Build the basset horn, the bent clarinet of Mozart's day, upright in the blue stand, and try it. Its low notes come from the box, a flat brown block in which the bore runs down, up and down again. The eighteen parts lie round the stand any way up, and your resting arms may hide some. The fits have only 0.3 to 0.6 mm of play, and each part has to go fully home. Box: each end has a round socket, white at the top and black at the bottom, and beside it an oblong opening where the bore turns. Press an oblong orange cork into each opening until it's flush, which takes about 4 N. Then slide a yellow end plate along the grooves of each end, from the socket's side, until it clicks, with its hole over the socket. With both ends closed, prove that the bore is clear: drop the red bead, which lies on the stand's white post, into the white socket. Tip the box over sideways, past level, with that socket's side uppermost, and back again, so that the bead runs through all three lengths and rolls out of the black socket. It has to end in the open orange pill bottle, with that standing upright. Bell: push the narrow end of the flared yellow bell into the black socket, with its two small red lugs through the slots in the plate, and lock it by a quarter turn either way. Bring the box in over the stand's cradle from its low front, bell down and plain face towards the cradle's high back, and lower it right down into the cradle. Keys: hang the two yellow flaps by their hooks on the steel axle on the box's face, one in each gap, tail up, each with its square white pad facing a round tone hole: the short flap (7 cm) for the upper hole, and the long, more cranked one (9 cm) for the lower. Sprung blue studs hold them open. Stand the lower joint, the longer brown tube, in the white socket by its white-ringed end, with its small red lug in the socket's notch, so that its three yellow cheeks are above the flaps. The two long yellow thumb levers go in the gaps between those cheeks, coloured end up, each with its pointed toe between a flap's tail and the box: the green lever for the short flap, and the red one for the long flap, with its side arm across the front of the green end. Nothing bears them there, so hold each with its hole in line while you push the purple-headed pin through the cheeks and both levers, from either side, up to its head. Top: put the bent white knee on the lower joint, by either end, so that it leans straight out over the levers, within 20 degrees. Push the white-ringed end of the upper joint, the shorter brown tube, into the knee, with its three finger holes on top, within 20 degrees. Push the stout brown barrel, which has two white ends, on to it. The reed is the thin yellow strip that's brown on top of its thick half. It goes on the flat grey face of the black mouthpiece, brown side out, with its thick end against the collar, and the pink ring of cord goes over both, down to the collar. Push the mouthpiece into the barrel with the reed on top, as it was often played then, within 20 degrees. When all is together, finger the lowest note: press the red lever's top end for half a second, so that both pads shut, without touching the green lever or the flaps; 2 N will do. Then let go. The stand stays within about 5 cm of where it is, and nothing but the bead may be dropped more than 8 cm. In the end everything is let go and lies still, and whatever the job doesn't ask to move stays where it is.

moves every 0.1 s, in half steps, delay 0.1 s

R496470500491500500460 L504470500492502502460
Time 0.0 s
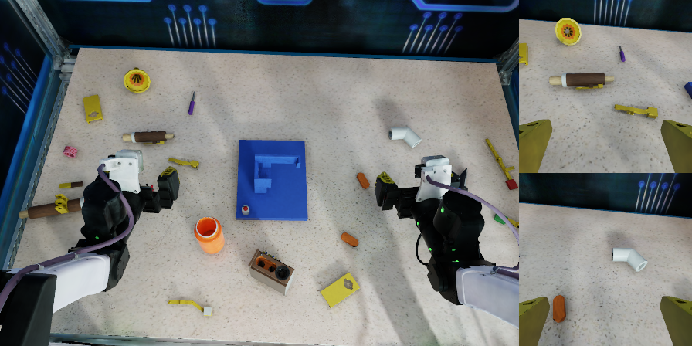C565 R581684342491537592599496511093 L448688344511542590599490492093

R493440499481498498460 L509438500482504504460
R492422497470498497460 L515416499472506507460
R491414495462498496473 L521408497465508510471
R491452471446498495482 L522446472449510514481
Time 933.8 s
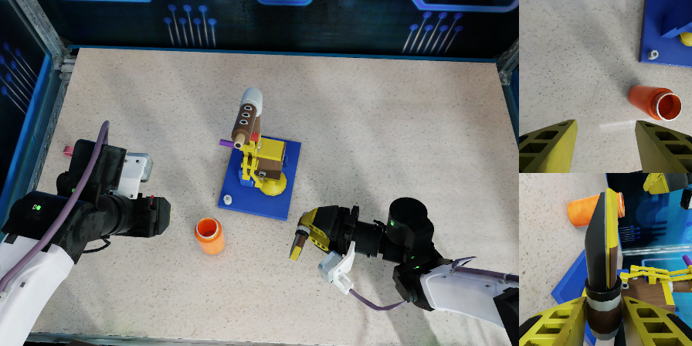C565 R527681313408525531482405524028 L457669312518592536598485489048

L449524556522502491500
L467516547521504492500
L470514548523506493500
L464516550524508495500
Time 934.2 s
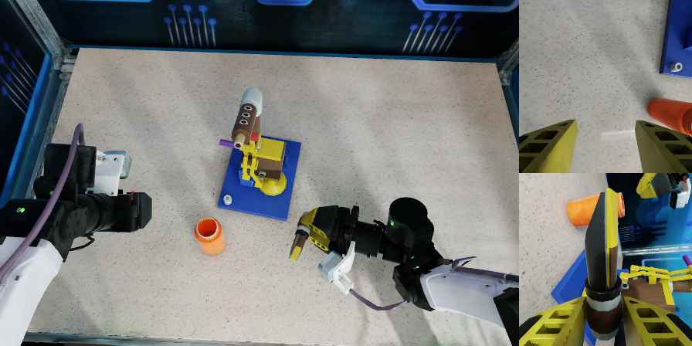C565 R527681313408525531482405524028 L447673316516590541599485494048

L445526551524504495500
L460516546521506497500
L463518547521508499500
L455520550522510500500
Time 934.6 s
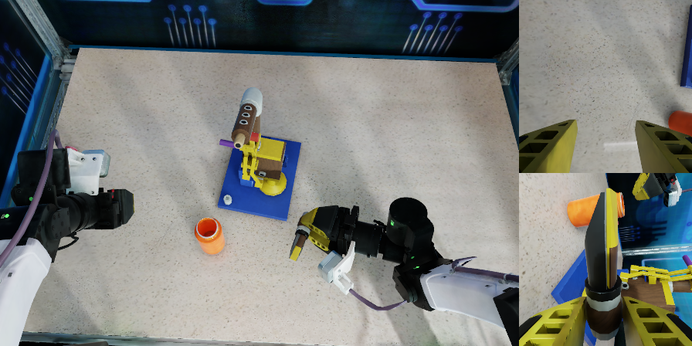C565 R527681313408525531482405524028 L438676320513587548599486498048

L438528552522506500500
L454522547520508499500
L458516551521512501500
L454512557523514502500
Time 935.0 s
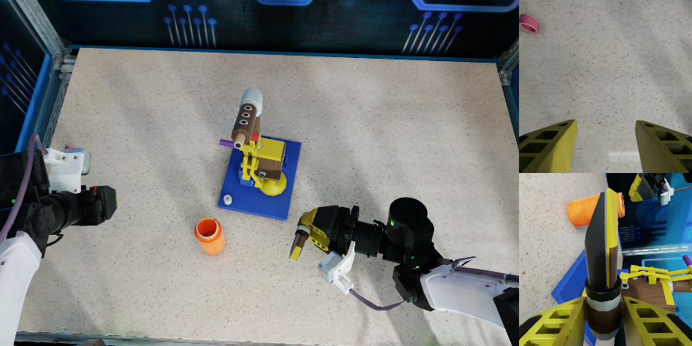C565 R527681313408525531482405524028 L428680323510585552599488500048

L436516562524512504500
L454510553521512503500
L460502564524516504500
L457498576525518506500
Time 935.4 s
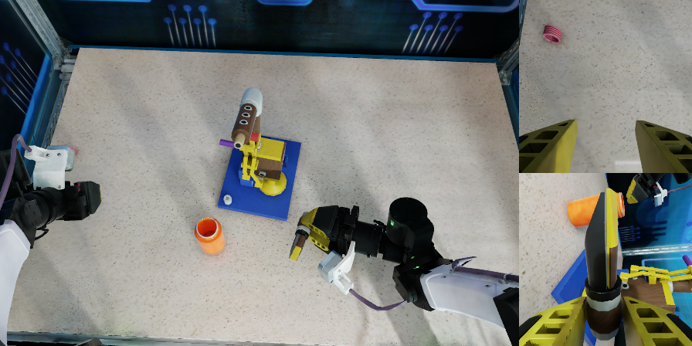C565 R527681313408525531482405524028 L418683328507583556600491501048

L442498588525518506500
L453488578525516506500
L454484584528518508500
L454488589528520508500
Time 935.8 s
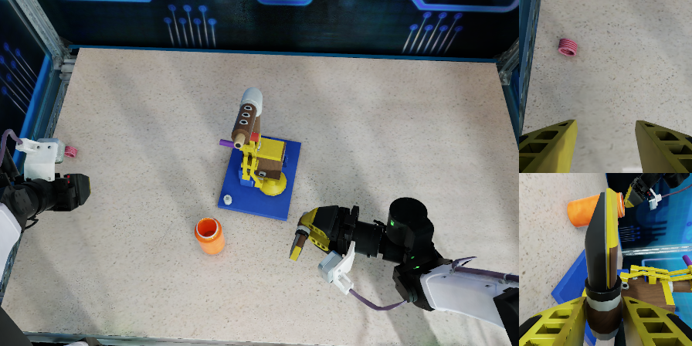C565 R527681313408525531482405524028 L410686334507581558600493499048

L444498596528520507500
L456496579525518506500
L462500569525518506500
L469504564525518506500
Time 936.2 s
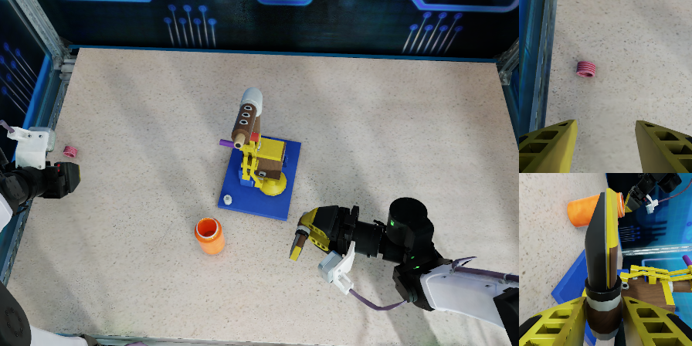C565 R527681313408525531482405524028 L403689342507579561600496495048

L467510565522516505500
L470510559522516505500
L479500552520514506500
L485498547521514503500
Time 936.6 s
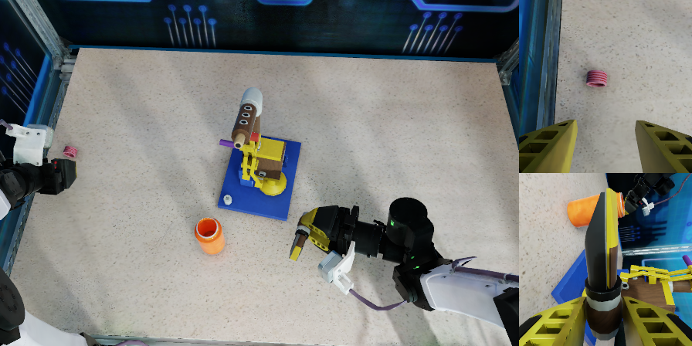C565 R527681313408525531482405524028 L399693346507577563600497492048

L487500542519512502500
L488506539519512502500
L489508537516512501500
L489508537516512501500
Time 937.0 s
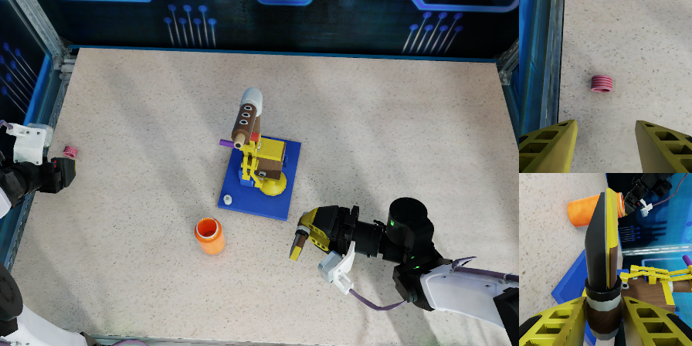C565 R527681313408525531482405524028 L397694348507576565600499491048

L490510534516512501500
L490506534516510501500
L493500532516510501500
L494496529516510501500
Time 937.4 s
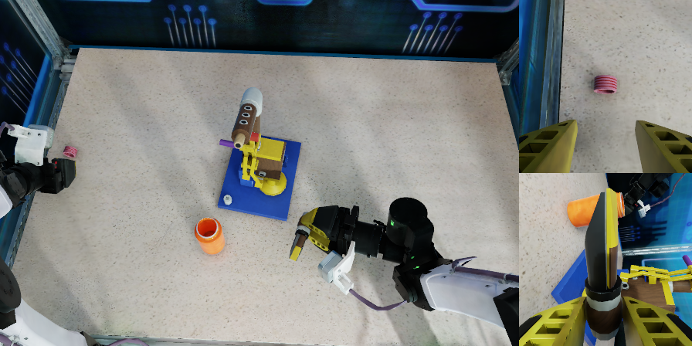C565 R527681313408525531482405524028 L396696349507575565600499491048

L496496529513510500500
L497498526513510500500
L499500525513510498500
L498498523511508499500
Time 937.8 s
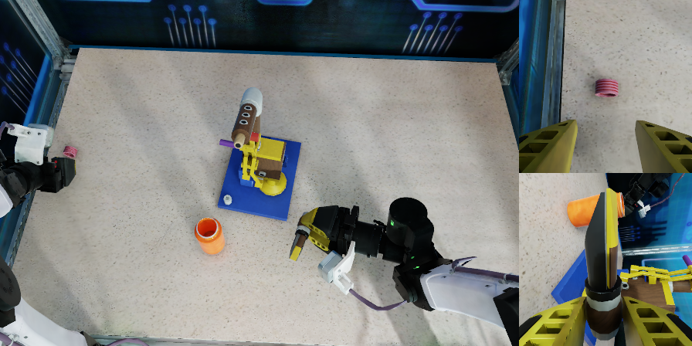C565 R527681313408525531482405524028 L396697350507574567599500490048

L498492519509506500500
L498488514507504501500
L499492507505502502500
hold
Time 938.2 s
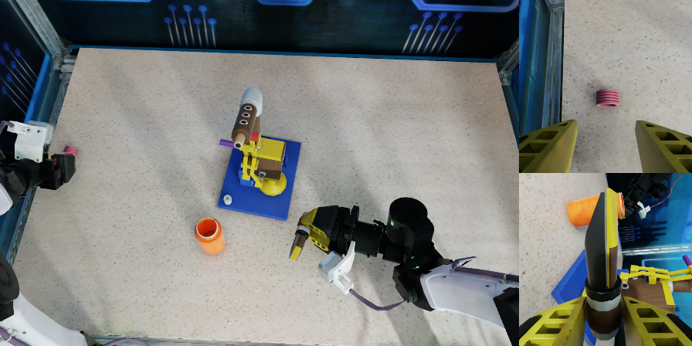C565 R527681313408525531482405524028 L396696353509571570599500486048

L501504497
L502506495
L502506495
L502506495
L502506495
L502506495
L502506495
L502506495
L502506495
L503512501
L506516508
L509524514
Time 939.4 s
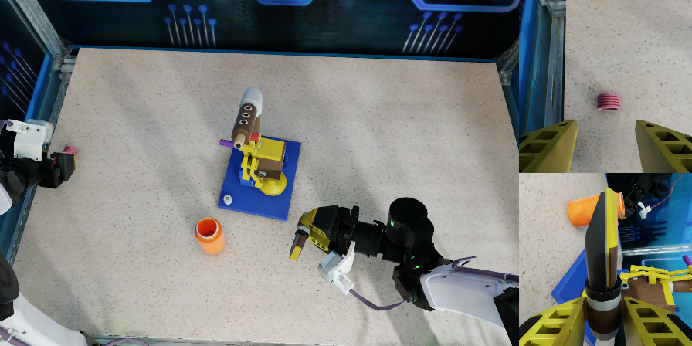C565 R527681313408525531482405524028 L396696354509570570599501486048

L509526518
L506524522
L507520523500496500500
L506518526
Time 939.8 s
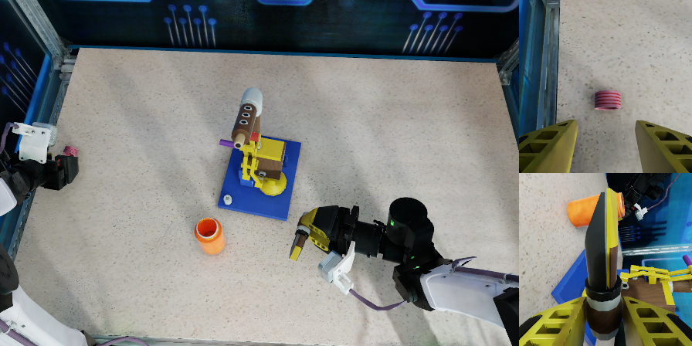C565 R527681313408525531482405524028 L396700354510572569599500486048

L503514530
L502506528
L499502529
L498496532505496502500
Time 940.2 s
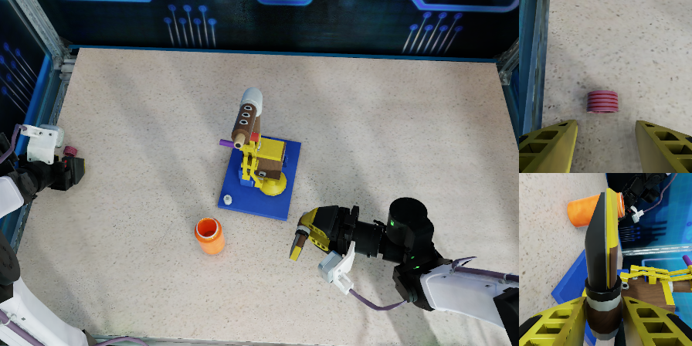C565 R527681313408525531482405524028 L398704355511573568599498486048

L495494531506496504500
L496496533506496504500
L499496534505498502500
L499496529
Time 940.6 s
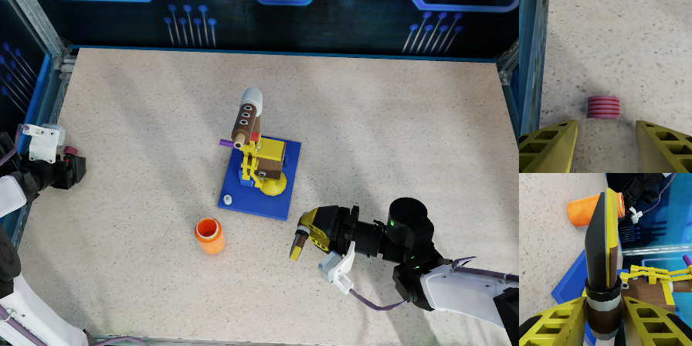C565 R527681313408525531482405524028 L397706357510572569599499486048

L501496524
L500496518
L502496517
L502496517
L502496517
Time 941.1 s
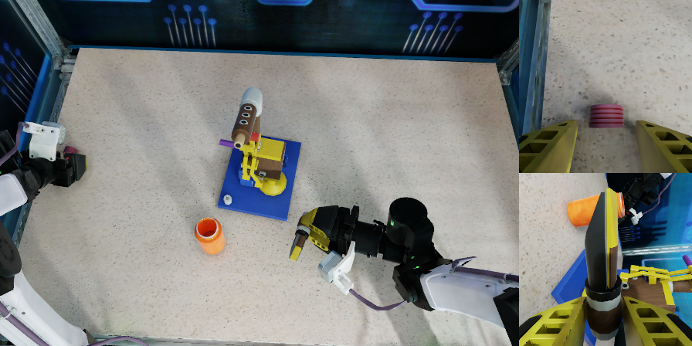C565 R527681313408525531482405524028 L397706359510571569599499486048

L501496515
L500496509
L497498504
L496498502
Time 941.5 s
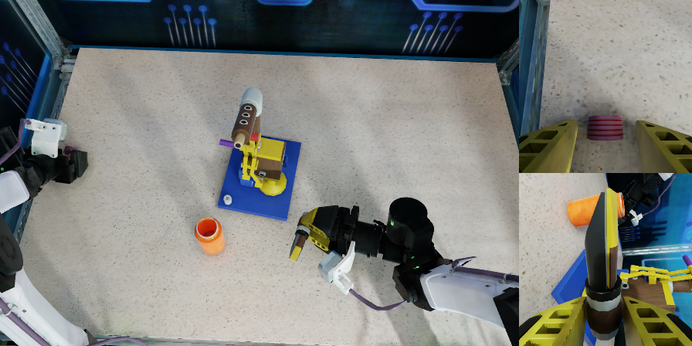C565 R527681313408525531482405524028 L398706360510571570599499487048

L496496502
hold
hold
hold
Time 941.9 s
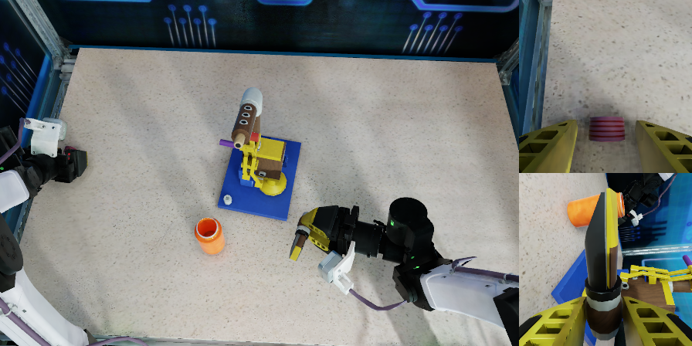C565 R527681313408525531482405524028 L397705361510571570599499487048

hold
L500500500501500502460
L500500500501500502460
L500500500501500502472
L502500499500500500475
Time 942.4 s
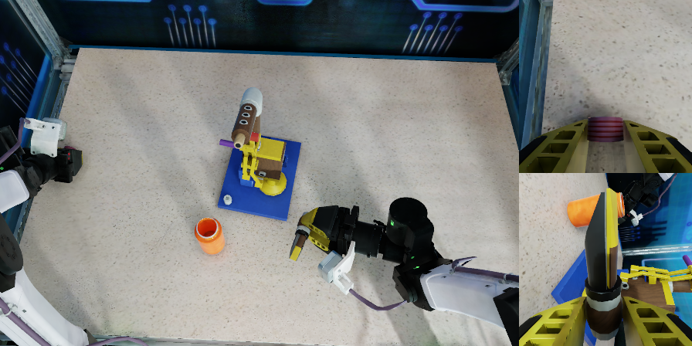C565 R527681313408525531482405524028 L397705361509571570599499487026

L502500499500500500475
L502500499500500500475
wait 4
L505466497
L506434495
L544412490498502496490
L576390488499502494490
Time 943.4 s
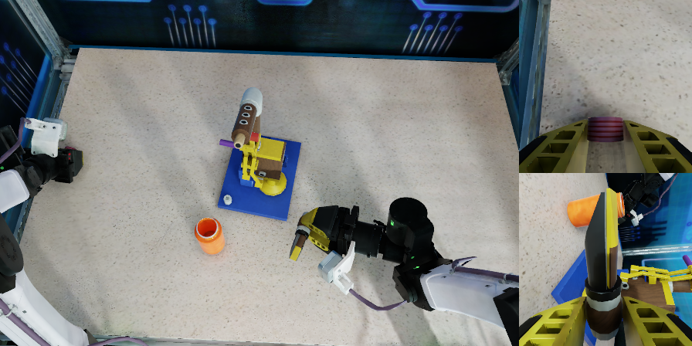C565 R527681313408525531482405524028 L398704360510572569599499487026

L594396484499504494490
L595424472495502489490
L583458456488498488490
L578482445482496486490
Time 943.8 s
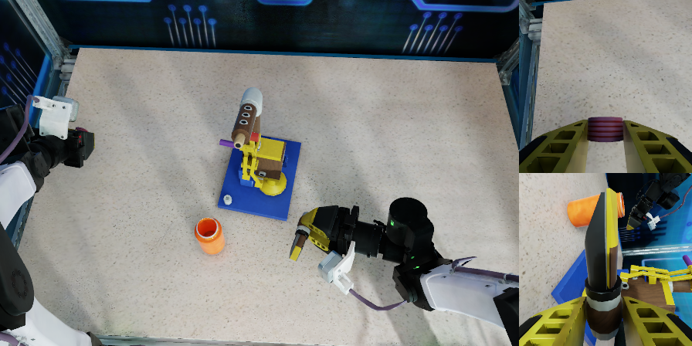C565 R527681313408525531482405524028 L412687362513568572598499483026

L579484442483496488490
L580476446486498489490
L580474446489498490490
L579476447490498489490
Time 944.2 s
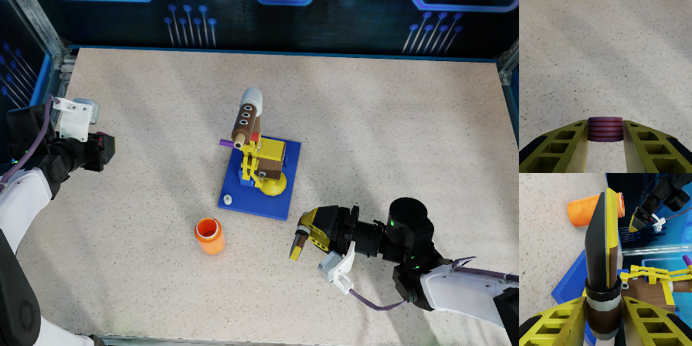C565 R527681313408525531482405524028 L426683357518571568598494481026

L578482445488496488490
L575486444488496488490
L575486444488496488490
L574486442487496491490
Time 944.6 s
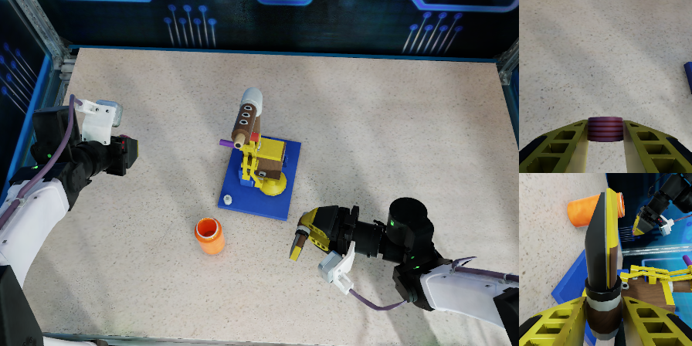C565 R527681313408525531482405524028 L440679352523571567597489479026

L572488441487496491490
L571490439487496491490
L567494437487496491490
L564494434487496491490
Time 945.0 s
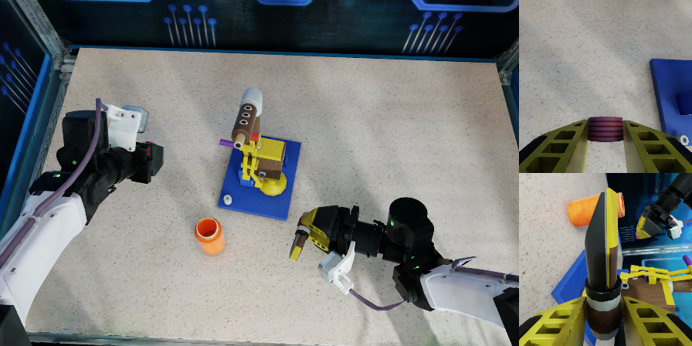C565 R527681313408525531482405524028 L454675346528571564596483476026

L561494433487496491490
L558494432489496490490
L557496430489494490490
L556498427487494491490
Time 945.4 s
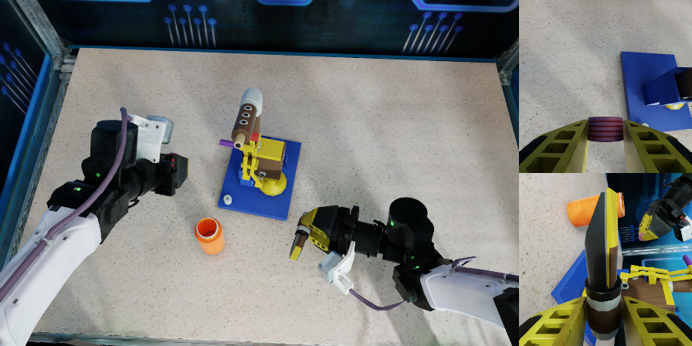C565 R527681313408525531482405524028 L467673338534572561594478474026

L552496428487494491490
L549496426488494493490
L544500426488494493490
L543502424488494493490
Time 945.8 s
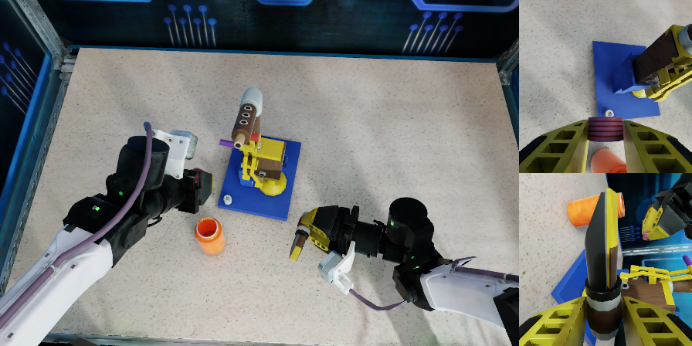C565 R527681313408525531482405524028 L480670329540571558592471472026

L539504424487494491490
L536504423487494491490
L533504422488494493490
L531506421488494493490
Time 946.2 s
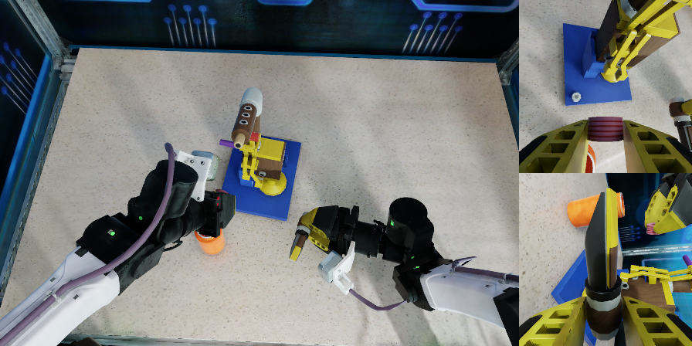C565 R527681313408525531482405524028 L491669318545571554589465471026

L531510421488494493490
L527512423487492491490
L526516425487492491490
L527518427489492490490
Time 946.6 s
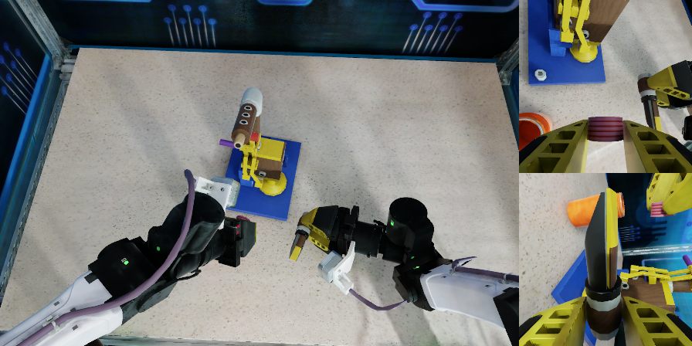C565 R527681313408525531482405524028 L500669305552571548586458470026

L527518432489492490490
L532522438490492489490
L537522449493492486490
L541524456495492485490
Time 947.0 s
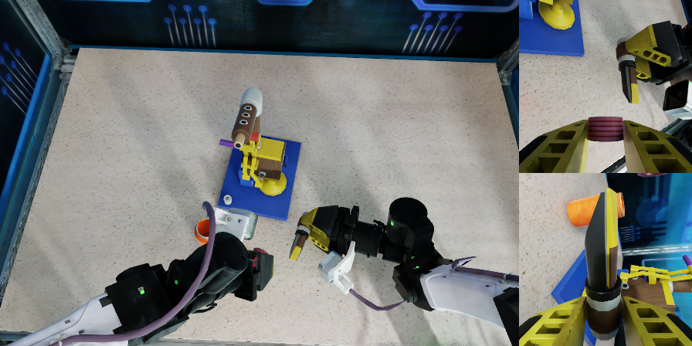C565 R527681313408525531482405524028 L508672292556572542583453471026

L525518479497490490490
L525520488497490493490
L523520493498492492490
L525524488498494492490
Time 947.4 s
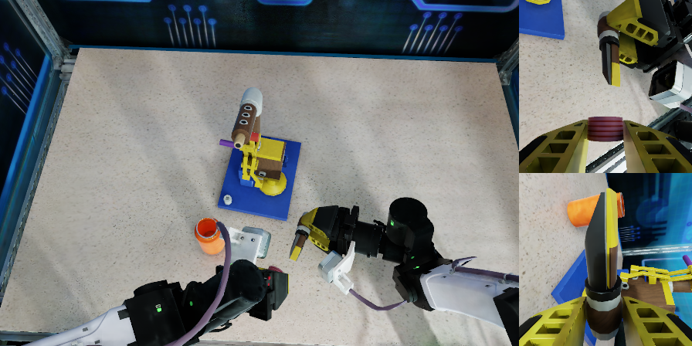C565 R527681313408525531482405524028 L514675286559570539580447473026

L521524488497496495490
L511516495500494496490
L505510511501494497490
L499508521504492498490
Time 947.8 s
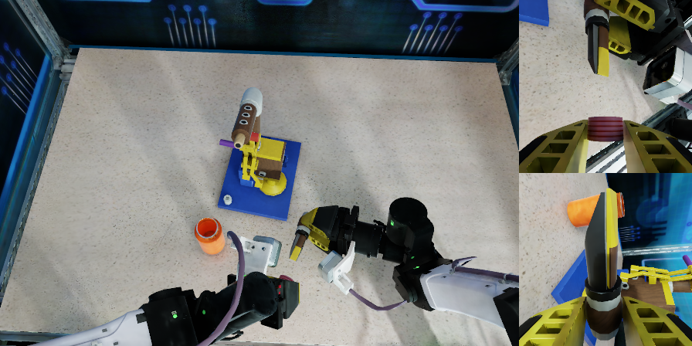C565 R527681313408525531482405524028 L519677283562569538579444473026

L497510526503494501490
L498508528503494501490
L497506530503494501490
L499504529
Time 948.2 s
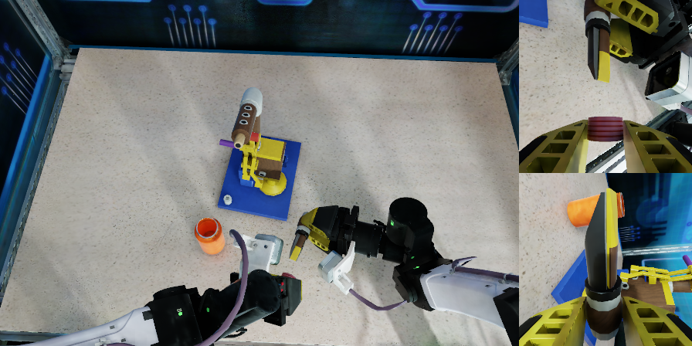C565 R527681313408525531482405524028 L520679284561569538579444475026

L501498526
L502494519
L503492512
L504490509
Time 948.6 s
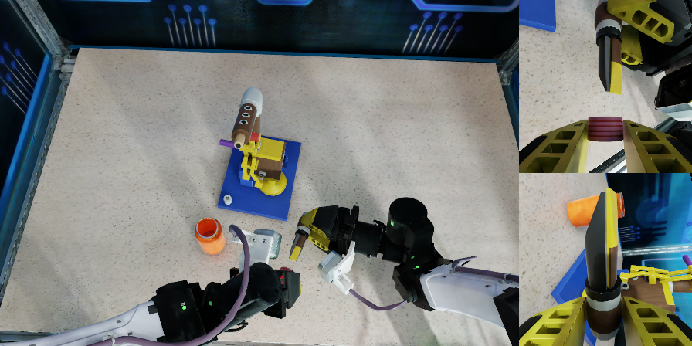C565 R527681313408525531482405524028 L519680287560570540580445477026

L504490509
L503490510
L502490508
L503492505
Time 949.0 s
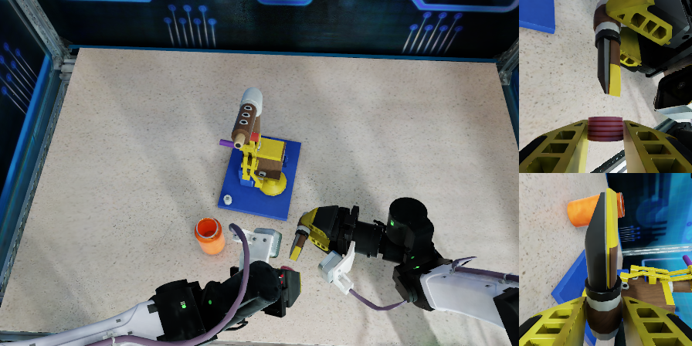C565 R527681313408525531482405524028 L519680287560569540580445476026

L504492503
L504492503
L504494503
L501496502
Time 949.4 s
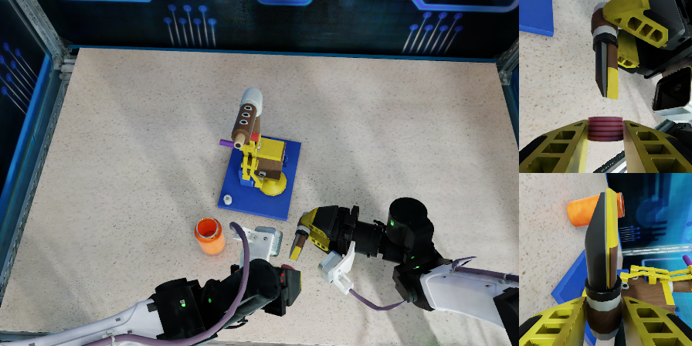C565 R527681313408525531482405524028 L520679288560569540579445475026

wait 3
L502500504
L504500509500496500490
L506500513
L507500514500494500490
